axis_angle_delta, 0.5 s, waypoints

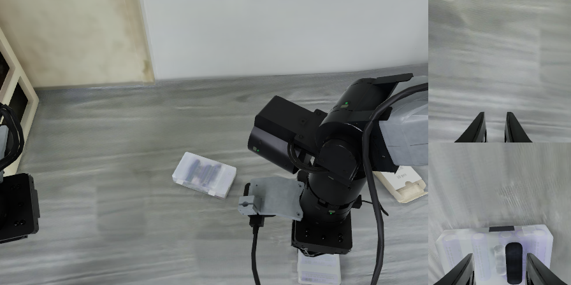R 161 -100 43, 0 1 -100, 97 -23 -1, 40. L 179 280 122, 41 6 -91, 17 -99 1, 17. Camera -59 37 551, 62 -2 -79, -6 -100 -2

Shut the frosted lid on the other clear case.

right position: 0.8 3.1 -2.1; rotation: -0.71 0.12 -0.69 2.2; gripper: 4.0
left position: 0.0 0.0 0.0; rotation: 0.14 0.01 0.99 0.1; gripper: 1.8
